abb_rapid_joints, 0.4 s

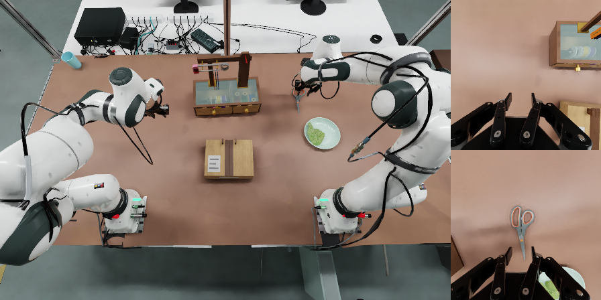R joints 6 25 3 -112 -3 136 21, 604 -429 89, -1 -3 -100, -17 -99 3, 50. L joints 11 -30 -42 -153 -21 138 -19, 386 333 219, 21 1 -98, 7 -100 0, 50. Camera -110 8 1027, 37 1 -93, 0 -100 -1
T_ROB_R: MoveAbsJ [6.2,24.7,2.8,-112.3,-2.9,135.7,21.0], vmax, fine, tool0;
T_ROB_R: g_MoveTo 50.1;
T_ROB_L: MoveAbsJ [10.8,-30.2,-42.4,-152.9,-20.8,137.6,-18.6], vmax, fine, tool0;
T_ROB_L: g_MoveTo 50.3;

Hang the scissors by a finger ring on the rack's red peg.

T_ROB_R: MoveAbsJ [5.3,32.4,3.2,-108.6,-1.5,140.5,20.5], vmax, fine, tool0;
T_ROB_R: g_MoveTo 49.8;
T_ROB_L: g_MoveTo 50.1;
